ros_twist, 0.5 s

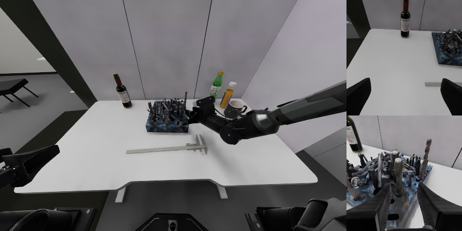R 381 -98 147, 83 46 -32, 48 -87 1, 37. L 116 309 253, 86 3 -51, 5 -100 3, 99. Camera 17 -11 456, 73 0 -68, 0 -100 0

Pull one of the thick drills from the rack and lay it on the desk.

right_twist: {linear: {x: 0.002, y: 0.007, z: -0.011}, angular: {x: 0.01, y: 0.00, z: 0.02}}
right_gripper: {position: 0.036}
left_twist: {linear: {x: 0.000, y: 0.000, z: 0.000}, angular: {x: 0.00, y: 0.00, z: 0.00}}
left_gripper: {position: 0.099}
